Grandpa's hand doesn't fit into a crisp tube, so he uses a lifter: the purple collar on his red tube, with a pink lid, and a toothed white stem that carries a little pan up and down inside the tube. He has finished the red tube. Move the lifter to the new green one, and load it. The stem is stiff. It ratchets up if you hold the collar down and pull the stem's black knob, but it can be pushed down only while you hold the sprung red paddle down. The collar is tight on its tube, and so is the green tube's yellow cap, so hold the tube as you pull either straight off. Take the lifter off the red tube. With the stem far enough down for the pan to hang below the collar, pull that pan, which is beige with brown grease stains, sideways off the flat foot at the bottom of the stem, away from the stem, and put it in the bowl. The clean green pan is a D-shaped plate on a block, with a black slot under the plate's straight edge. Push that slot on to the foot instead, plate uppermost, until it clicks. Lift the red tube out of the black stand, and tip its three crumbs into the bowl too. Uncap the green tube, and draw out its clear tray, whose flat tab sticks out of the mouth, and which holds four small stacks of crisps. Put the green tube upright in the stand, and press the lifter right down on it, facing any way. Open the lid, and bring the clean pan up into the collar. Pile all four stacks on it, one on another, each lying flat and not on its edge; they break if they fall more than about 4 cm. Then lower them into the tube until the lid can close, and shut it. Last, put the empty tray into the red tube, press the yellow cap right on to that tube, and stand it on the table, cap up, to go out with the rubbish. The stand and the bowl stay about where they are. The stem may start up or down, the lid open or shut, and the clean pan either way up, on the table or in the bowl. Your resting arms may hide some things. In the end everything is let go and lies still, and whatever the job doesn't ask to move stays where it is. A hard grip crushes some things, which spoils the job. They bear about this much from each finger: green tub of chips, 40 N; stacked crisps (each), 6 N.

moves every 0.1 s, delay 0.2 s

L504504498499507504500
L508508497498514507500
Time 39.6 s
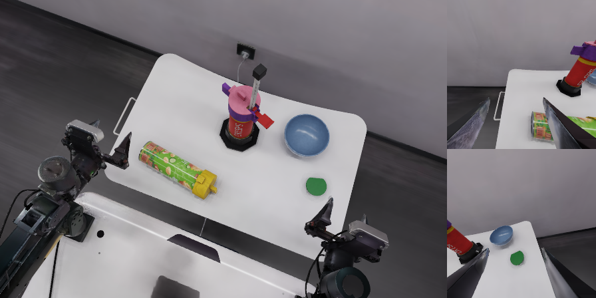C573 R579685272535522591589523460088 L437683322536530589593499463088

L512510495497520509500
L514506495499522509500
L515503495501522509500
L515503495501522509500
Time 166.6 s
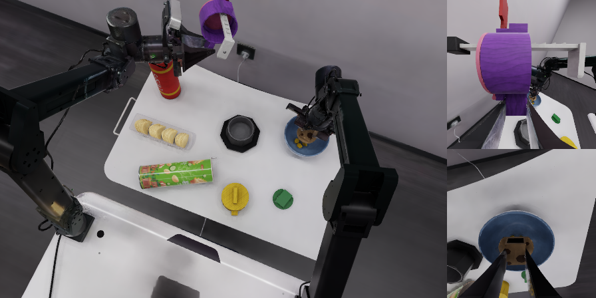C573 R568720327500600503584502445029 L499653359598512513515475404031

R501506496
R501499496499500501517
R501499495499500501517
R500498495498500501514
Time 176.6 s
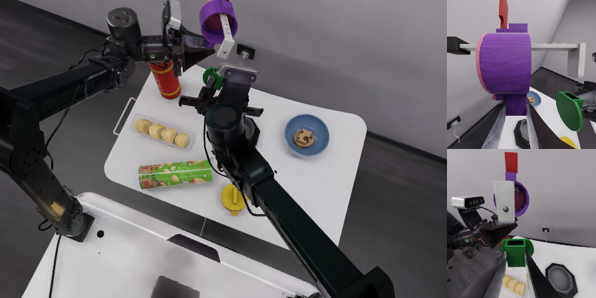C573 R503653340487529595592538501029 L499653359598512513515475404031

R498484503505500503490
R498484503505500503490
R498484503505500503490
R498484503505500503490
R498484502505500503490
R498484502505500503490
R499488502504500502490
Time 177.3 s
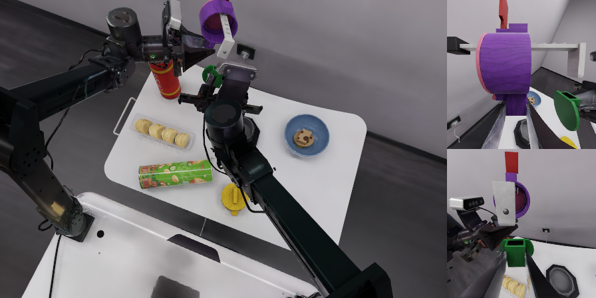C573 R503653341487528595592539501029 L499653359598512513515475404031

R499489501503500502490
R499489501503500502490
R499489501503500502490
R499490501503500502490
R499489501503500502490
R499491501503500502490
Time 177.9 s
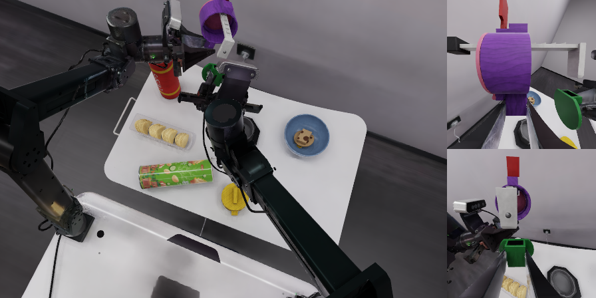C573 R503652341487527595592539502029 L499653359598512513515475404031

R499491501503500501490
R499492501503500501490
R499493501
R499493500
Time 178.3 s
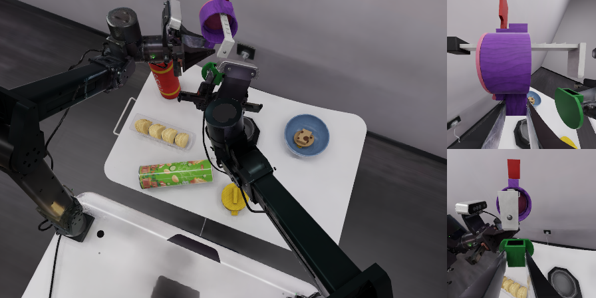C573 R502651342486526595592539502029 L499653359598512513515475404031

R499493500
R499494500
R499494500
R499494500
R499494500
R499494500
R500495500
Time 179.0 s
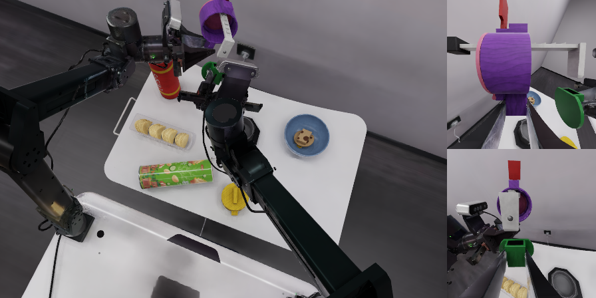C573 R502651342486526596592540502029 L499653359598512513515475404031

R500496500
R500497500
R500498500
R500498500
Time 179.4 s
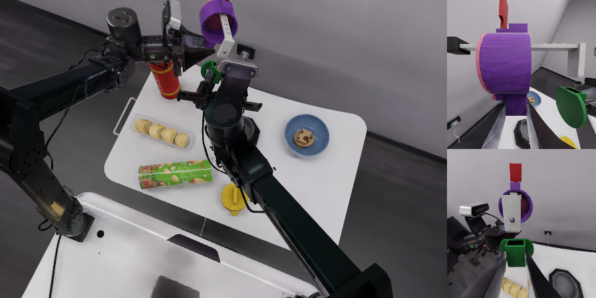C573 R502650342486525596592540503029 L499653359598512513515475404031

R500497500
R500498500
R500498500
R500498500
R500498500
R500498500
R500498500
R501496501500499501490
R502493501501499502490
R502492502
R502492502501499503490
R501496501
hold
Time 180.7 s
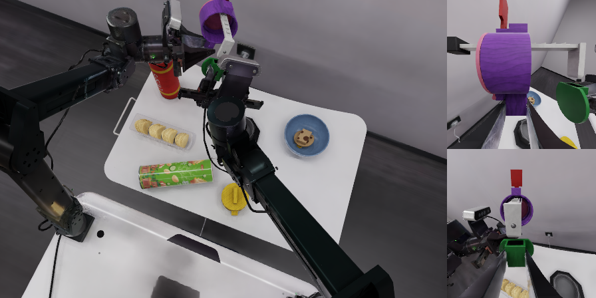C573 R503648342486523596591541504029 L499653359598512513515475404031

hold
hold
R501496501
R503493502
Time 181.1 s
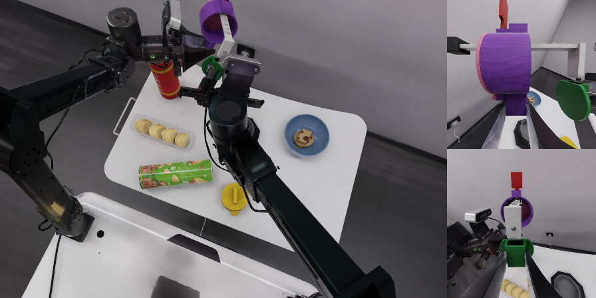C573 R503647343485523596591542504029 L499653359598512513515475404031

R504492503
R504492502
R503493502
R503493502
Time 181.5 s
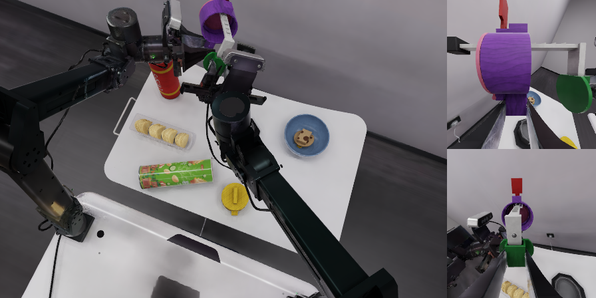C573 R504645344485522596590543505029 L499653359598512513515475404031

R504493502
R504494502
R505490502500501500490 L500502499500501501490
R507484503502502500490 L500503499
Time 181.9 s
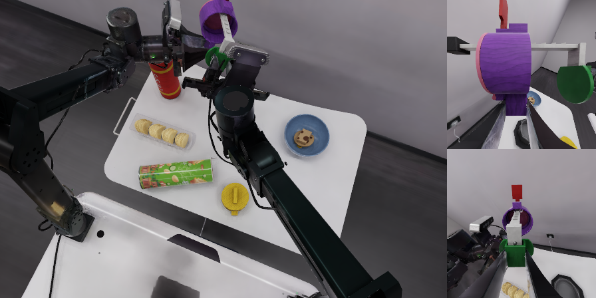C573 R505642344484522596590543505029 L499653359598512513515475404031

R510478504505503501490 L500506498501502502490
R512472505507504502490 L500509497501502502490
R512473505507504502490 L500509496
R509480503504503501490 L500506497
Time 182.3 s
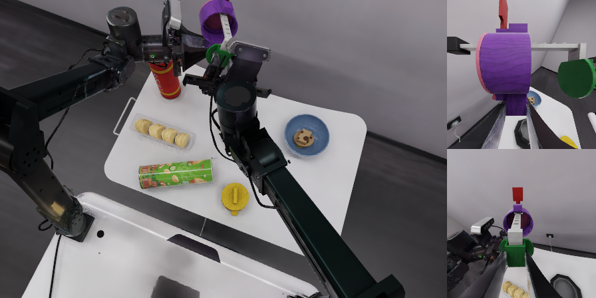C573 R506639345485522596590543504029 L499653359598512512515476404031

R508479503505503501490 L500506497
R508478504505503502490 L500506497
R507481504505503502490 L500506498
R506483504505503502490 L500506498
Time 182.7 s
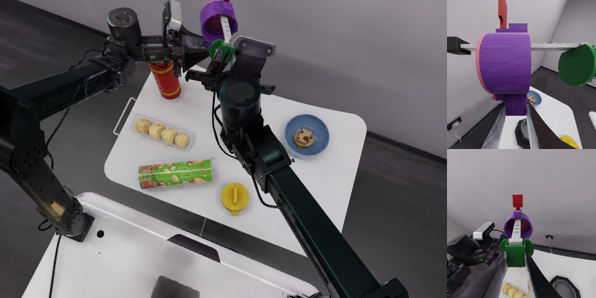C573 R507637345485523596590543504029 L499653358599512512515477404031

R505486503505502502490 L499504499
R503489503504502501490 L499503499
R502491503503501501490 L500502499
R501493503503501501490 L500501499499500500490
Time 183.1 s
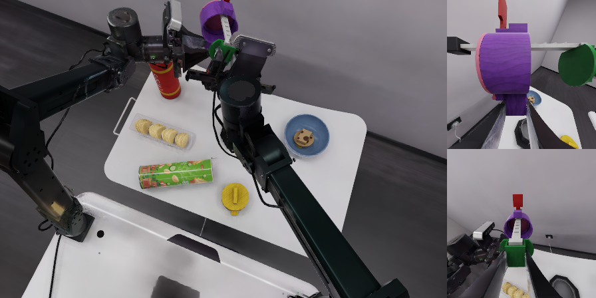C573 R507637345485524596590543504029 L499653358599512512514476404031

R500495502502500501490 L500500500
R499498502 L500498501
R499499502501500500490 L500498501
R500498502 L500498501
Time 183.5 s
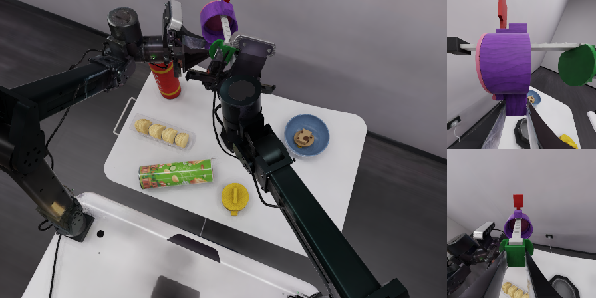C573 R507637345485524596590543504029 L499653358599512512514476404031

R501499502 L500498501
R500499502 L500498501
R500499502
R500499502
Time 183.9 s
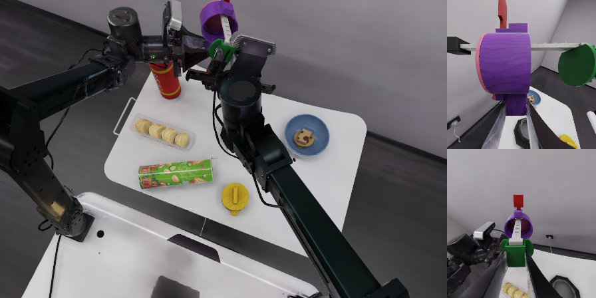C573 R507637345485523596590543504029 L499653358599512512514475404031

R500499502
R500499502
hold
hold
hold
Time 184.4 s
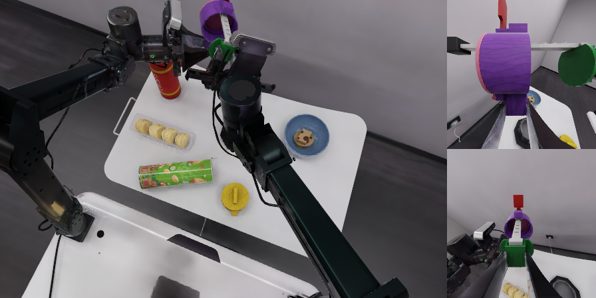C573 R507637346485523596590543504029 L499653359599512512514476404031

R501501501 L501499498
L502497495501502499490
R500504509 L502496493502504499490
R499507518 L503495490503505499490
R498508523 L504495489503506499490
R498509523 L504495488502506499490
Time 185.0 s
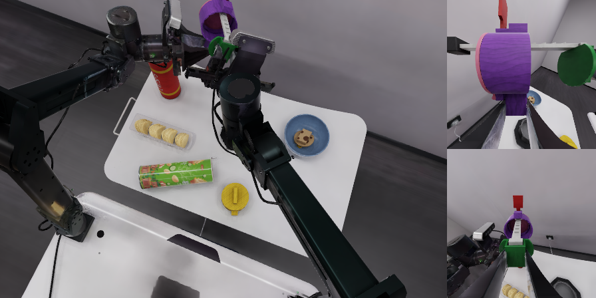C573 R507637348485522596590543504029 L498653359598513513515475404031

R498508522 L504495488502506498490
R498508522 L504495488503506498490
R498508522 L504495488503506498490
R498508522 L504495488502506499490
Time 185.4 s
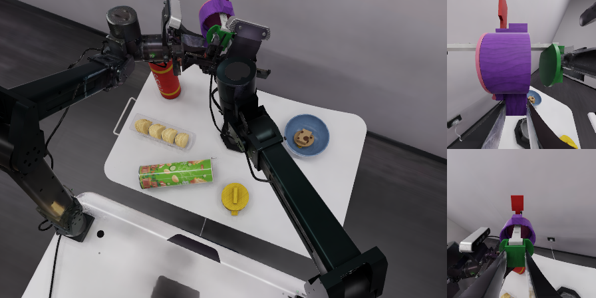C573 R505639356485522596590543505029 L498653359598513513516475404031

R498509522 L504496488502506499490
R499509522 L504496488502506499490
R499508522 L504495488502506499490
R499508522 L504496488502506499490
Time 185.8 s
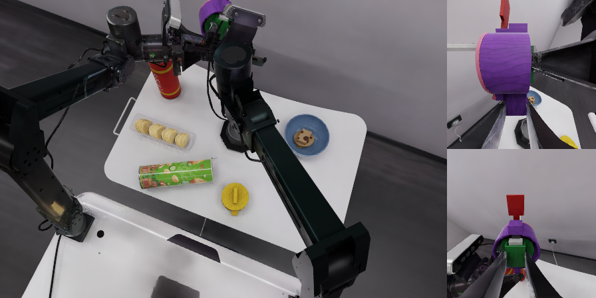C573 R504642365485522596590543505029 L498653359598512513516475404031

R500506513 L504496488502506499490
R501504505 L504495488502506499490
R501501500 L502497493501503499490
R500499500 L501499497500501499490
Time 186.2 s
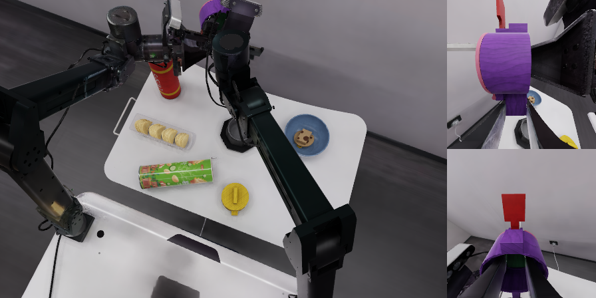C573 R503644371484522596590543505029 L499653359598513513515475404031

R501499498 L501499498
R502500496 L500500499500500500490
R502501496500500500514
R502500497500500499507
